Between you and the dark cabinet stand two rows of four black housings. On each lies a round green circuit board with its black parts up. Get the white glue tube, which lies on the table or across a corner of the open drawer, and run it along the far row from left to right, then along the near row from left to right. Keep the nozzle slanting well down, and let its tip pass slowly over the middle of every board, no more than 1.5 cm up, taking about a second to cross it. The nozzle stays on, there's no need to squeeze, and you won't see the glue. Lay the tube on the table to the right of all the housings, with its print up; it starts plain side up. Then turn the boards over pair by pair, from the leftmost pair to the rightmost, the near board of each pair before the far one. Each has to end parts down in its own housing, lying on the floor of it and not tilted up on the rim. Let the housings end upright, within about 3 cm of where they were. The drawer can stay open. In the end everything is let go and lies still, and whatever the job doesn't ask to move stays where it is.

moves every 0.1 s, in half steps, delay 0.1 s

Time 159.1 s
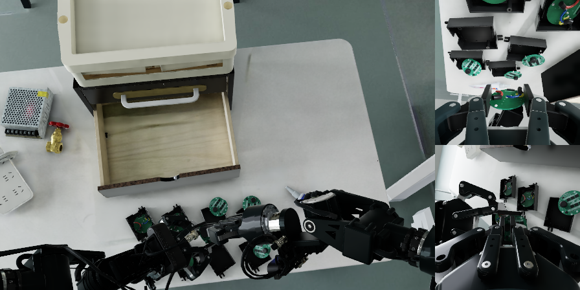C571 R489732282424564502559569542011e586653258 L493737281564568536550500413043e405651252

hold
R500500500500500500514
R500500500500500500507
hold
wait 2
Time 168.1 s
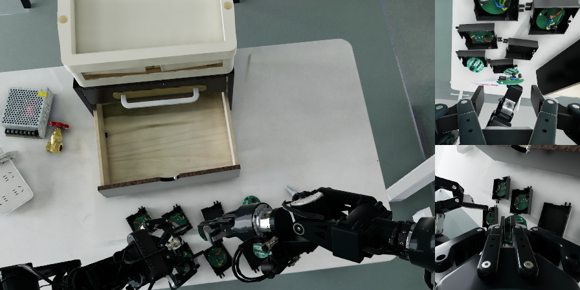C571 R489734283426567504561565545011e582650261 L487731278564568536549500413061e391658238

R504488494491504509490 L509502507
R504496500 L504500504
R501498506
R501498506
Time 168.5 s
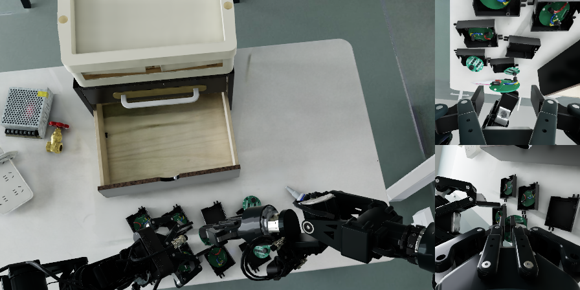C571 R489732282424565502559569542011e584651260 L488732278563568536550500413061e392659239

R500498504
hold
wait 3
L506506502
L510512503
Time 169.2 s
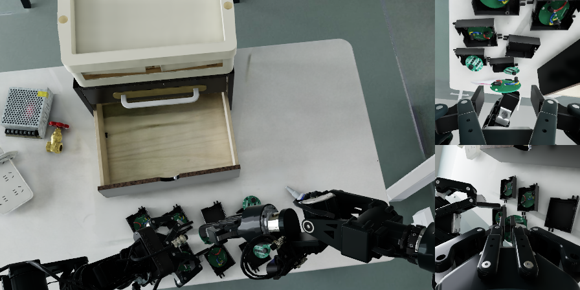C571 R489732282424564503559569542011e584651260 L488732279564568537550500413061e393660239

L518524505502502498500
L521534508
L518530501
L512518499
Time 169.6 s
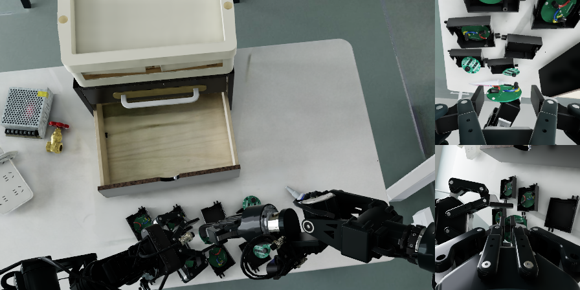C571 R489732282424564503559569542011e584651260 L492736281564567537549501413061e396663240

L504510498
L500506496
L500504496500500500472
L498504496500500500472
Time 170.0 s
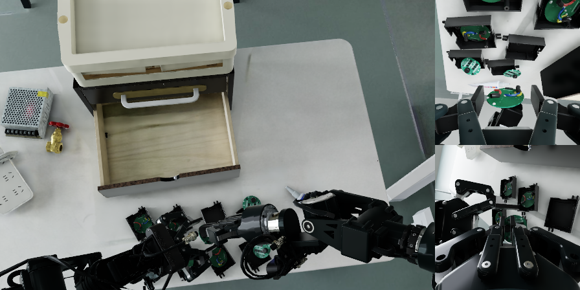C571 R489732282424564503559569542011e584651260 L493737281565567537549501413053e398664241

L498504496500500500482
L496504498500500502492
R500500500500500500514 L496504498500500502492
R500500500500500500507 L498504498500500502492
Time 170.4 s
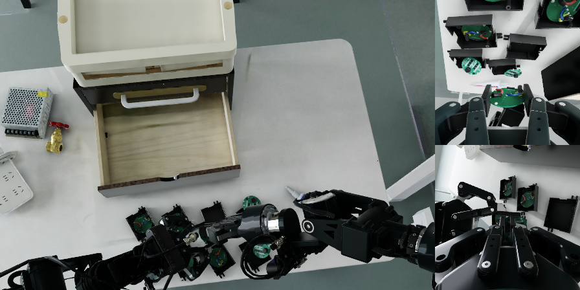C571 R489732282424565503560569542012e584651260 L493737281565567537549501413043e398664241

hold
hold
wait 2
R512488503
R522476506
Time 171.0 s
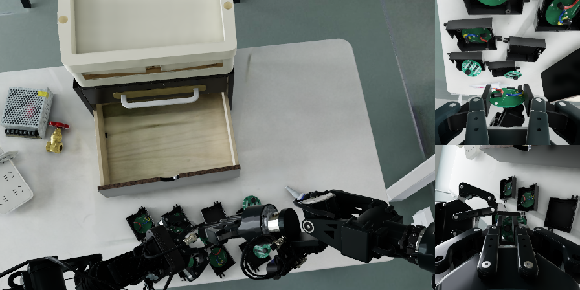C571 R490732282424565502559569542017e586650259 L492738281564567537549501413043e398664241

R539460511502500498500
R551450514
R549468512515488489500 L502502502491490493490
R542492505526476480500 L502504502481482488490
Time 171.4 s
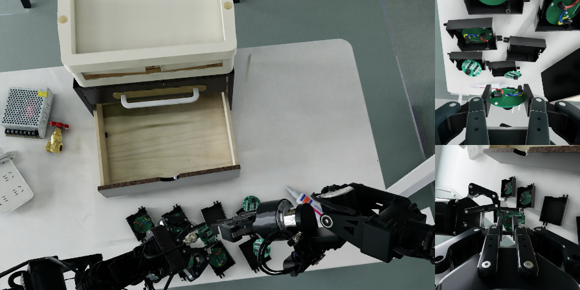C571 R498725284426567502560565547017e590643258 L493738281564567537551498414043e398665240

R537514493539456467500 L503508506464464477490
R539528487548442456500 L507510509450448468490
R536532483548428452505 L509516511437436461490
R534534481542418451505 L511516513427430456490
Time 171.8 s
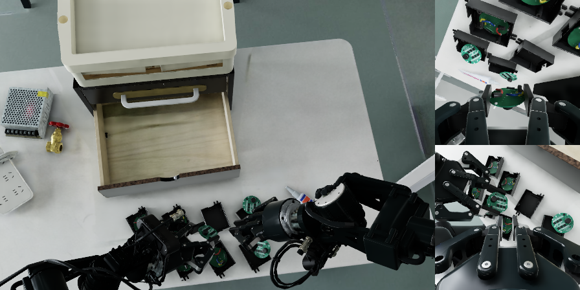C571 R508731281449586501547528584018e586636260 L494740282566566536572459443043e399672235

R534534481534412453500 L511516515425426456490
R532534479528410452500e398448544 L513516515425426456490
R534536483520408451500e374448540 L513516515424428454490
R531532485514404451500 L513514517424428454490
